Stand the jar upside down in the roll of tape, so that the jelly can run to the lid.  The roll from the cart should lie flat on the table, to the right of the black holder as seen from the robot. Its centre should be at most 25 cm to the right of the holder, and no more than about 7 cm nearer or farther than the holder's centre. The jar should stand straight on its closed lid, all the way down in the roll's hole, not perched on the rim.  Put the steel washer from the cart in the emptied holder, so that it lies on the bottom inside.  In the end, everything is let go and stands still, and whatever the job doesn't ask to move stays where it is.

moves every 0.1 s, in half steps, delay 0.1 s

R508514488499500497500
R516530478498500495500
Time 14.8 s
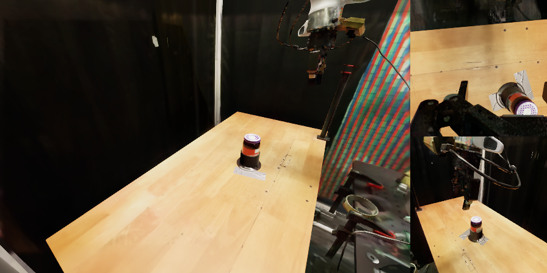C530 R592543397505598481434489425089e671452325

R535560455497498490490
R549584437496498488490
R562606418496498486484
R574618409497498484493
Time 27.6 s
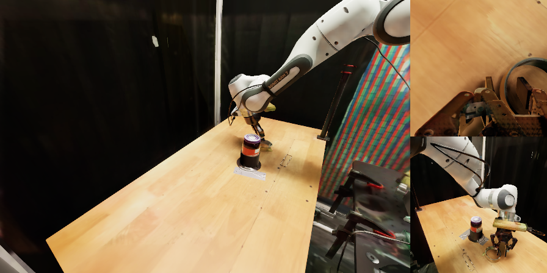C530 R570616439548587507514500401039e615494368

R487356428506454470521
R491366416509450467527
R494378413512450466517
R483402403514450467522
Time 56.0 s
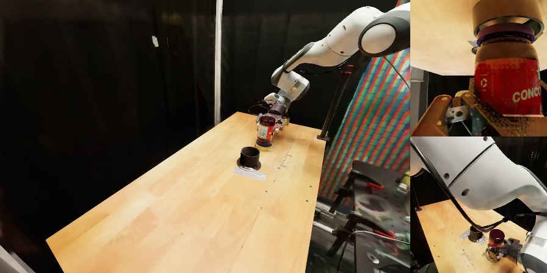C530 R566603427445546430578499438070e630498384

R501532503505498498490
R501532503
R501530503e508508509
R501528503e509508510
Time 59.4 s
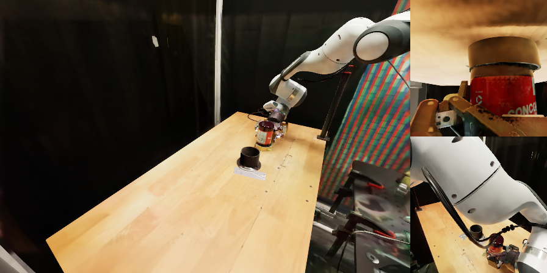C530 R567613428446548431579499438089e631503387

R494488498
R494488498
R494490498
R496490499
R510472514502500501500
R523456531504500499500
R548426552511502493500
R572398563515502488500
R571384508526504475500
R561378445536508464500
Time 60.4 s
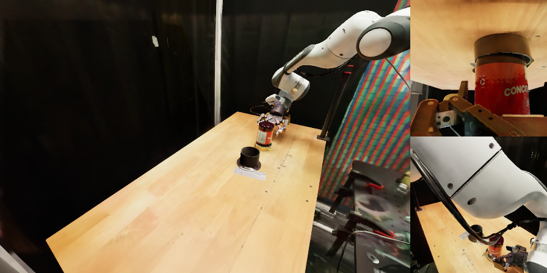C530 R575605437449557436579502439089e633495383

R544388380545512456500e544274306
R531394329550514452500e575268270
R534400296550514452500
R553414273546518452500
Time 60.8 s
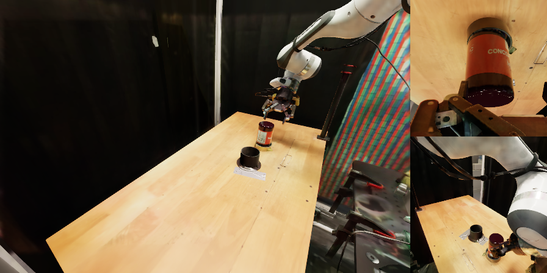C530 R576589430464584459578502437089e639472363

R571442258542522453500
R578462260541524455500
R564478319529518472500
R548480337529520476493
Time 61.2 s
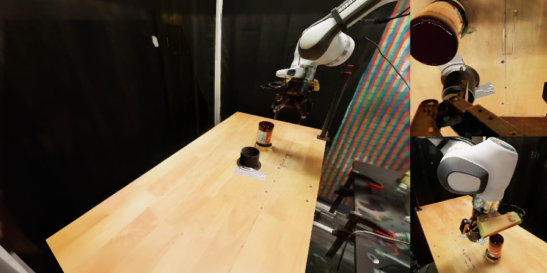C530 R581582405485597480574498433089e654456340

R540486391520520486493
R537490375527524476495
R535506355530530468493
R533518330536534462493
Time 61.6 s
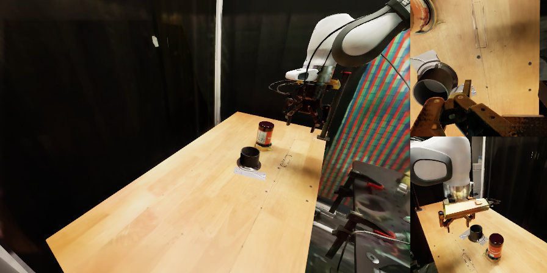C530 R584580387496600494569499428081e668452329

R534536315535538459485
R541546319531540458492
R540552328529544457485
R538556335528544455491
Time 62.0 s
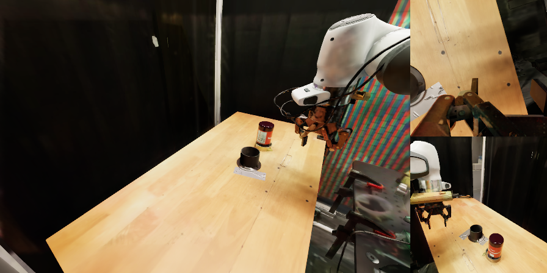C530 R586585359516598511558499419065e668452322

R531560337525544452485
R522562338523544451492
R514562338522544448486
R510564334519544445491
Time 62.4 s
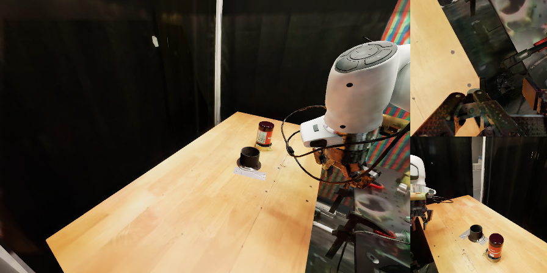C530 R591594330541589519541501409048e652455321

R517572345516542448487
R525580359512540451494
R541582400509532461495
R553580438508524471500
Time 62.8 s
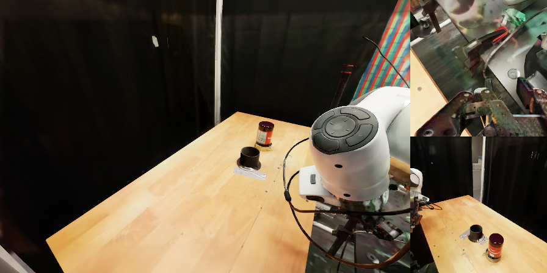C530 R593604311558579517529500404035e632462324

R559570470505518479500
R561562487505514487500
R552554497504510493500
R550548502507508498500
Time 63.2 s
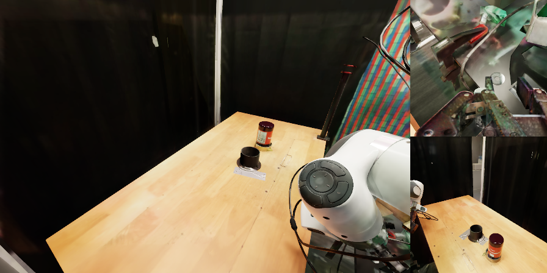C530 R600616304567573513523497403035e619470325

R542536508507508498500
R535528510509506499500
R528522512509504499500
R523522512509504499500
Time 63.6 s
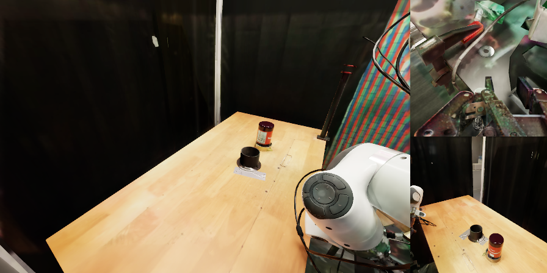C530 R604622304568573512522496402035e616472326

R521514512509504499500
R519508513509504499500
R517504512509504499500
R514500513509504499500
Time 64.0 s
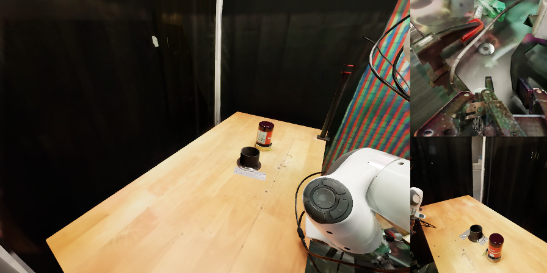C530 R604623304568573512522496402035e615473326

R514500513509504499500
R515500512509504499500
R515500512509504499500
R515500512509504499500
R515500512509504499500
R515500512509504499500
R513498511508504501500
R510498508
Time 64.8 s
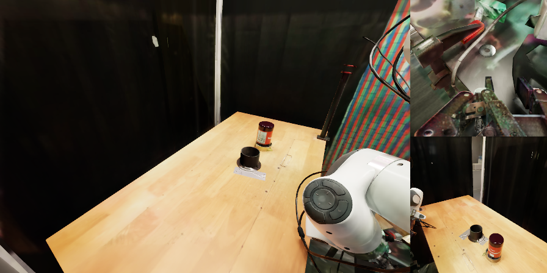C530 R606624305568572513520498402035e615473325

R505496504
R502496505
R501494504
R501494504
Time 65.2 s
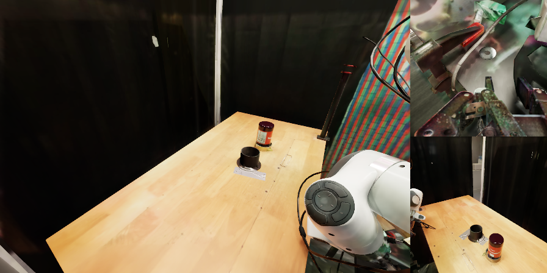C530 R606624305568572513519499402035e615473325

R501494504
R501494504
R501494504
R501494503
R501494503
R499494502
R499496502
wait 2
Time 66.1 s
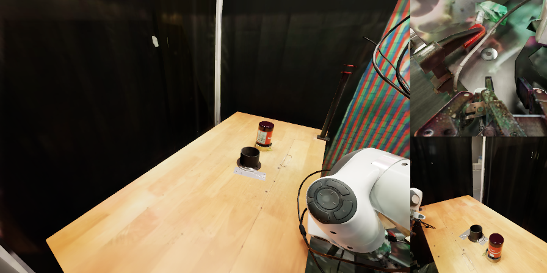C530 R606623305568572514520500402035e616472325

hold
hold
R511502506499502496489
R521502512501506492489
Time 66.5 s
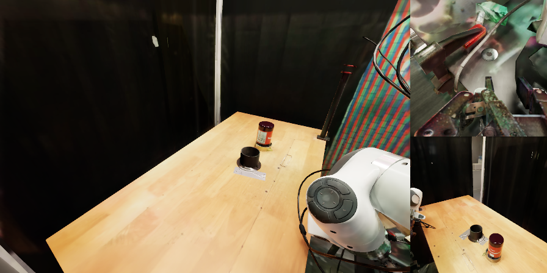C530 R606623306568572514519500402032e616472325

R530502517502508488482
R535502516501510485491
R537502515499512485482
R540500514500512483490
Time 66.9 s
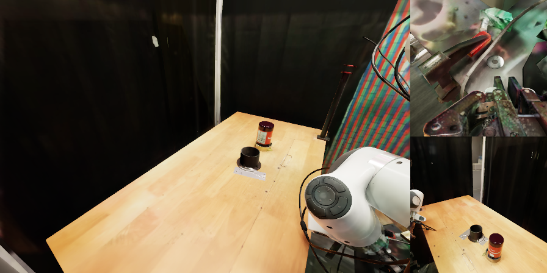C530 R609624309570570513517501402013e616472325

R539502509500512483488
R539502503497512484500
R537502498496510488500
R534504495495508490500
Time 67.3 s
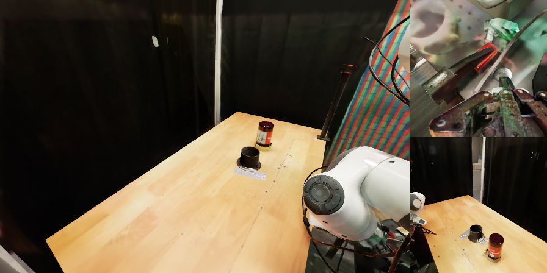C530 R614625312573567512514502401000e616473326

R530504493496506492500
R527506490496506494500
R518506489496506494500
R510504489495506496500
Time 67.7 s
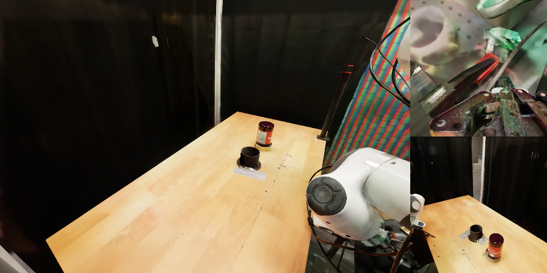C530 R618625312575565512514502401000e616473327

R506504489495506496500
R502504488495506496500
R502504488495506496500
R502504488495506496500
R502504488495506496500
R502504488495506496500
R501504490496506499500
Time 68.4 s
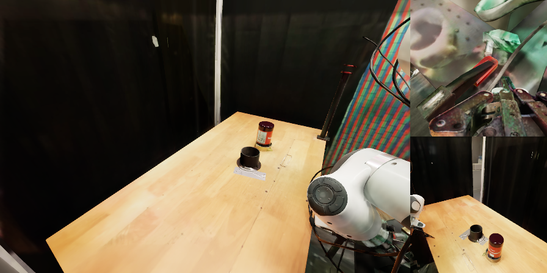C530 R619625312575565511513502401000e616473327

R501504492
R498504495
R498502495
R498502495
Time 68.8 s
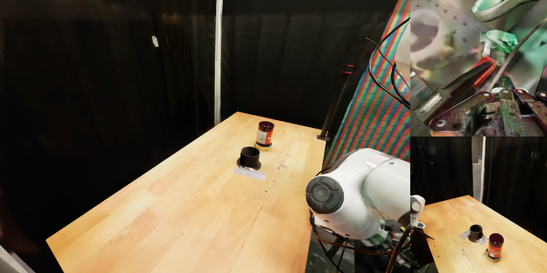C530 R620625311576565509511501401000e615473327

R498502495
R498502495
R498502495
R498500495
R499500496
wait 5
R498504499
hold
hold
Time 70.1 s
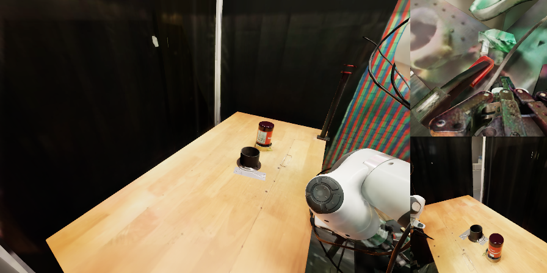C530 R620625311576565508511500401000e615473327

hold
hold
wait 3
R499524502
R499528502
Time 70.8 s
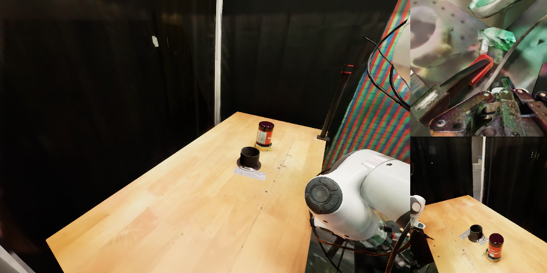C530 R619626311576565508511500401000e615474328

R501528503
R501524503
R501522503
R501520503
R501520503
R501518503
R495516502
R487516500
R482514498
R476514496
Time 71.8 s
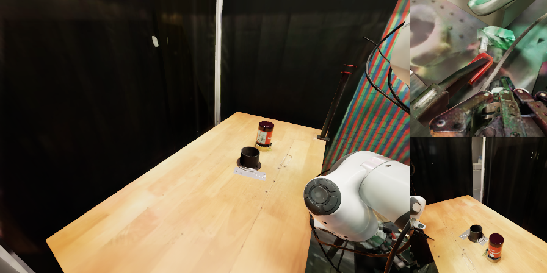C530 R619626311576564508511499401000e614474328

R470514494
R469514491
R467514491
R468514489
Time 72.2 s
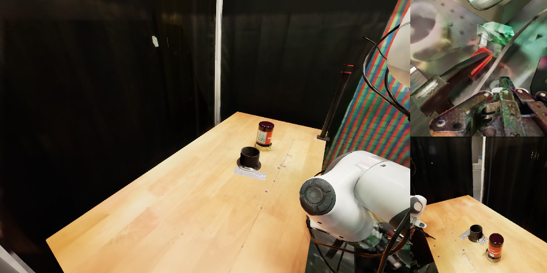C530 R617626310576565508510499401000e613475328

R475514492
R476512490
R476512490
R480512491
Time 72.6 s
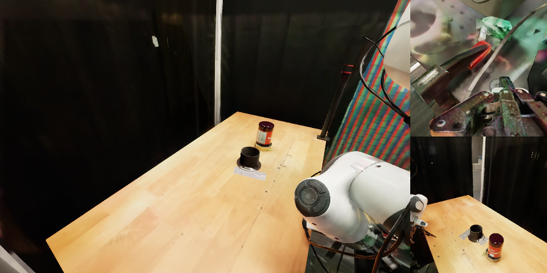C530 R614626310576565508511499401000e612476328

R478510490
R478510490
R480510491
R484510490
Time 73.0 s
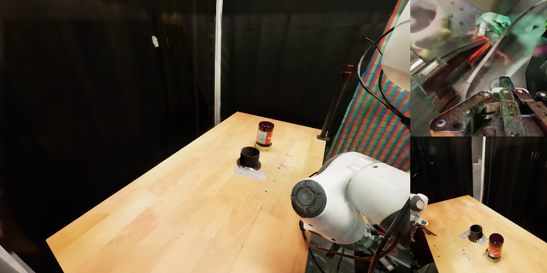C530 R611626309576565508511499401000e612477327

R490510492
R494510494
R494510494
R500500500500500500500
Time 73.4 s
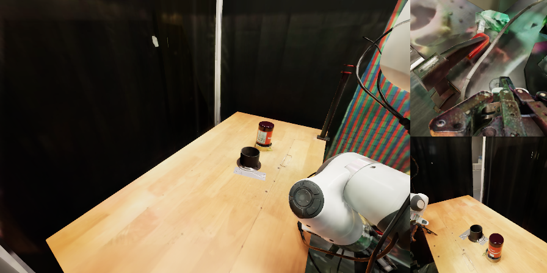C530 R611626309576565508511499401000e612477327

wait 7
R500492500
R500484500
R501482503500496506515
R502482505501492509515
R504480506500488513528
R510480508500484517518
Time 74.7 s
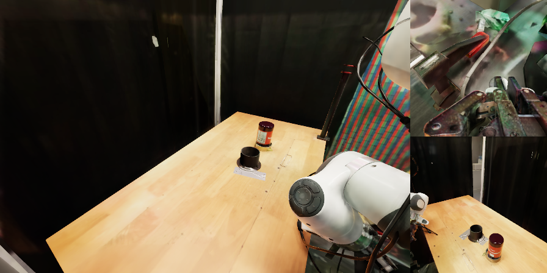C530 R610626308575566508512498401014e612476327

R511480510503484516521
R513482513504486514513
R510484514505488510500
R508486513504490508500
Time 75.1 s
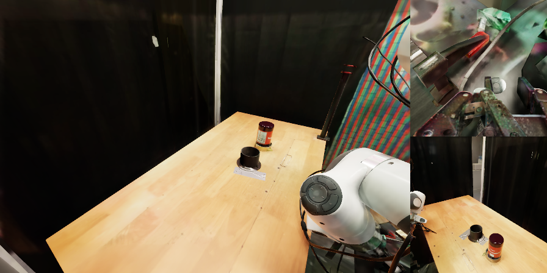C530 R610625308571570510516498401037e615473326

R508488513504492506500
R506490513504494506500
R506490513504494506500
R504490512504494506500
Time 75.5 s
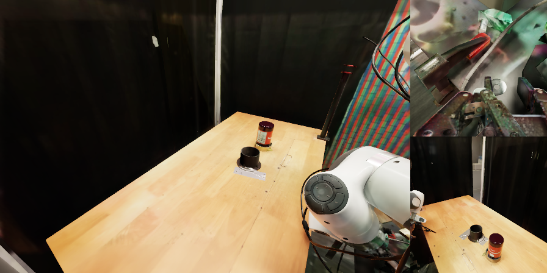C530 R610625308570571510517498401037e616472326

R504490512504494506500
R504490512503494503500
R506490513503494503500
R506490513503494503500
R506490513505494504500
R506490513505494504500
R506490513505494504500
R506490513505494504500
R506490513505494504500
R505492510503496503500
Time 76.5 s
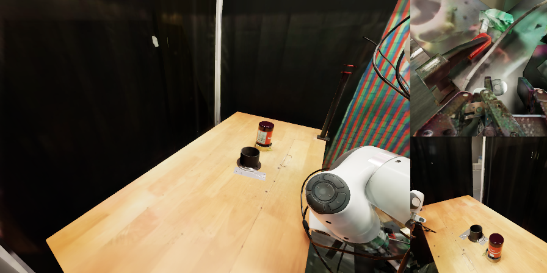C530 R611624309570571511518498402037e617472325

R502494507
R501496504
R499500504
hold
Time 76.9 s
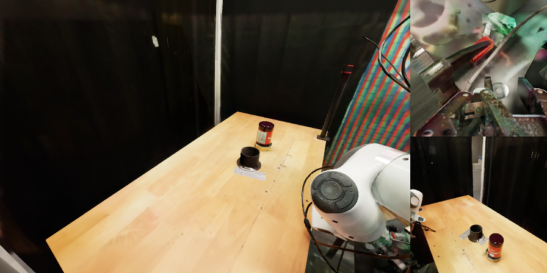C530 R611623309569572513519499402037e618470325

hold
hold
hold
hold
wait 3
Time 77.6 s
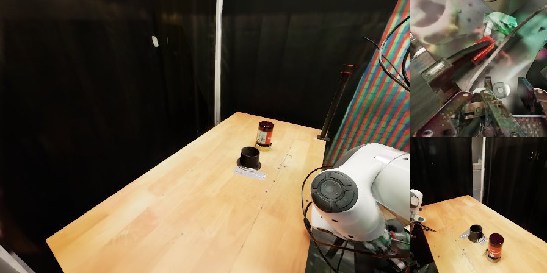C530 R611623310568572513519499402037e618470325

hold
R502504501
R502510501
R502514501
R502516501
R503518499
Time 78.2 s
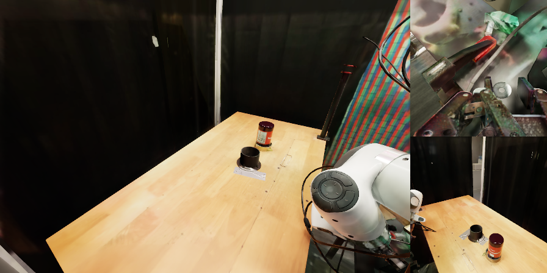C530 R611624310568572513520499402037e618470325

R503520499
R503520497
R501520496
R501520496
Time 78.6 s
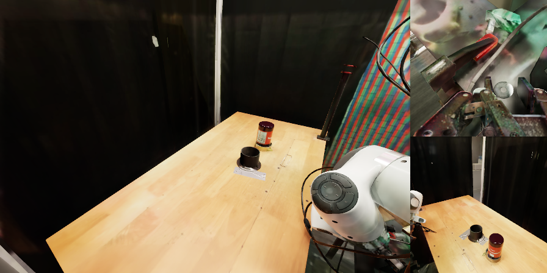C530 R611626310568572513520499402037e617471325

R499520497
R499520497
R497518497
R498518495
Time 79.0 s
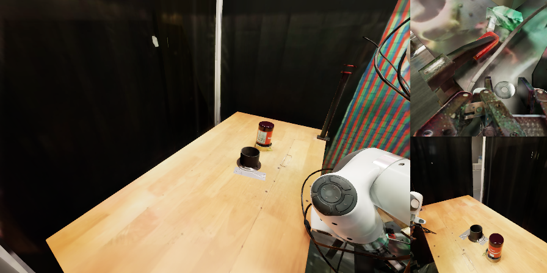C530 R612627311568572513520499402037e617472325

R498520495
R500500500500500500500
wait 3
R500506500
R500510500
R500510500
R500510500
R500510500500500500464
R500510500500500500464
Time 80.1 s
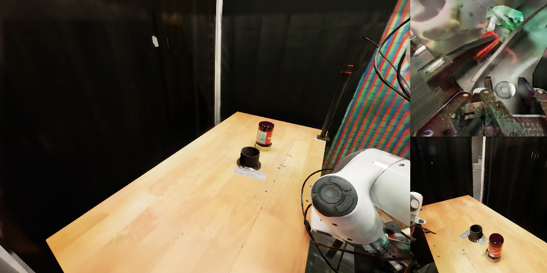C530 R612627311568572514520499402035e616472325

R501510498500500500467
R502512494498502499476
R502512494498502499476
R502512494498502499476
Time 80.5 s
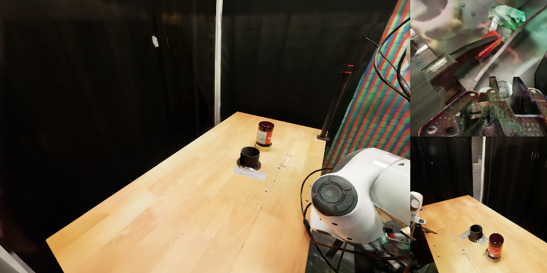C530 R611627311567573514521500402025e617472325

R502512494
R502512494
R502512494
R502512494
R502512494
R502512494
R502512494
R502512494
R502512494
R502512494
R502512494
R502512494
R495490490
R489468483
R465436486
R443404489
R423384516496504505490
R412378540494508511490
R413388580491512520490
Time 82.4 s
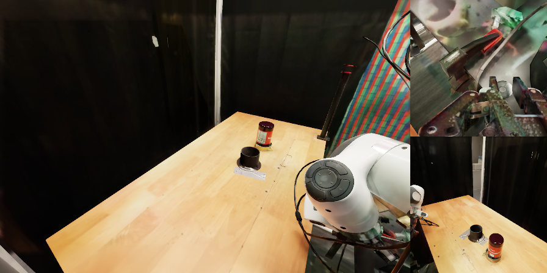C530 R603618312565575515521502402025e622468324

R417402613489516526490
R422414634488518530490
R425424639488520534490
R421430638490518537490
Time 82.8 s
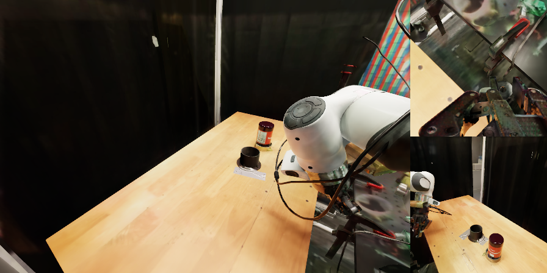C530 R588605330554584509513502401025e634461327

R418434635491518539490
R416436634493516540490
R412438633493516540490
R408446631493516538490
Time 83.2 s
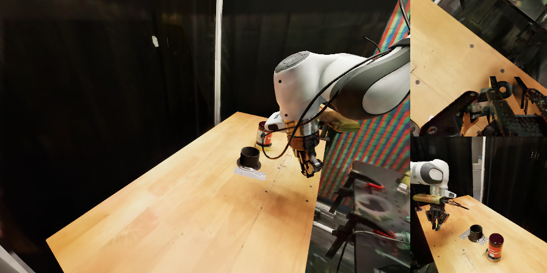C530 R576595353536593504504502400025e643457331

R406456633493514538490
R401478629492512535490
R399498628493510533490
R395532620495506528490
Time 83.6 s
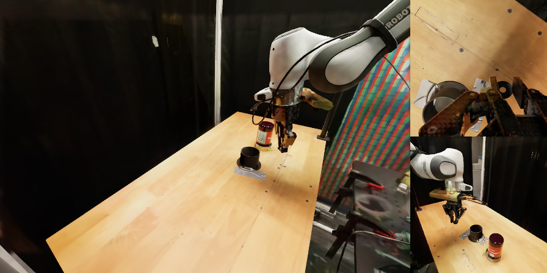C530 R563588374516599502496502400025e644457334

R391562615494502523490
R402582593494500517490
R412594578493500514490
R436586550493500508490
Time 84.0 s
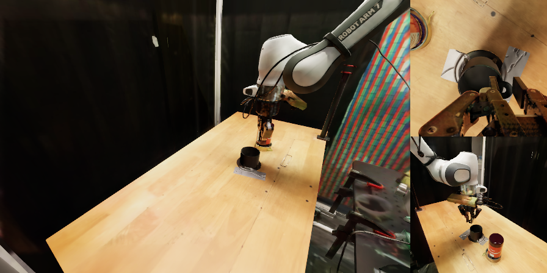C530 R549595391502600502494502400025e635462342

R459572528494500504490e447548549
R473548512493498502490e469532536
R482526504493498502490
R486512504
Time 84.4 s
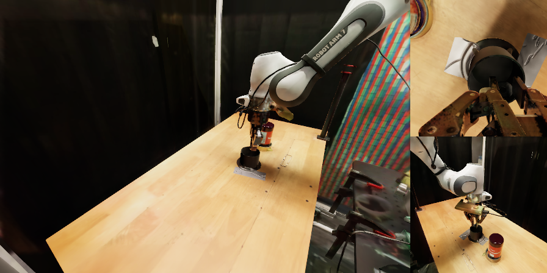C530 R546603394500600501494501400025e629467347

R488506504
R489506502
R491508501
R492508499
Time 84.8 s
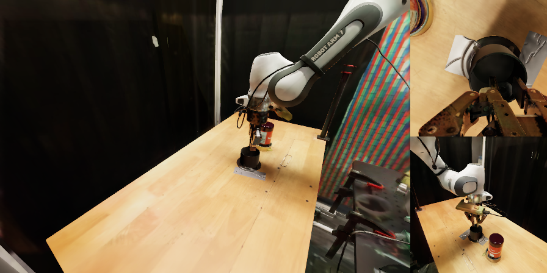C530 R545603395499600501494501400025e629468347

R494510500
R494510500
R494510500
R494510500
R494510500
R493508502
R496508501
R496504499
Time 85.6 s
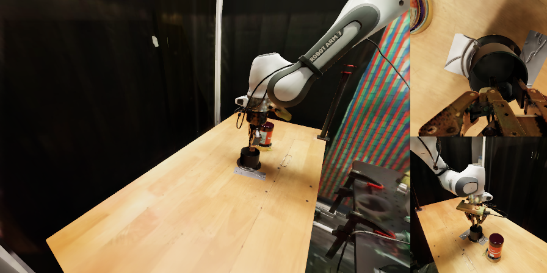C530 R544604395499600500495500400025e628468348

R497502497
R498500495
R499498496
R499500496
R499500496
R499500496
R499500496
R499500496
R501500496
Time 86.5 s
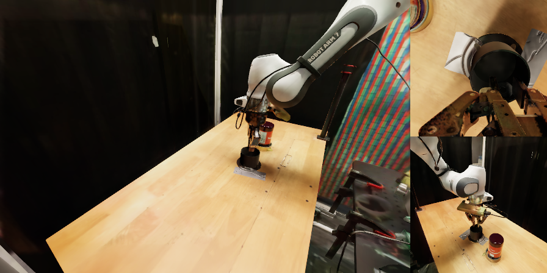C530 R544604395499600500495500400025e628469349

R501498496
R503498497
R503498497
R503512497
R503524497
R503536499
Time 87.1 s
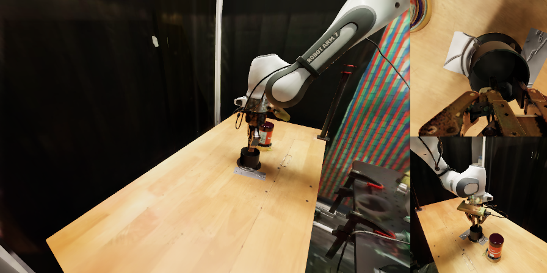C530 R544605395499600499495499400025e627469349

R500542500
R497544503
R494544504
R494538504
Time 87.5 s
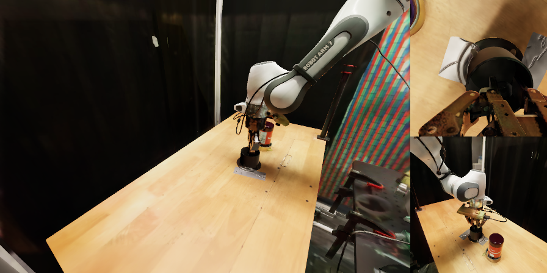C530 R545611394501600498495498400025e625472351

R494530506
R494524506
R494520506
R494512504503500503514
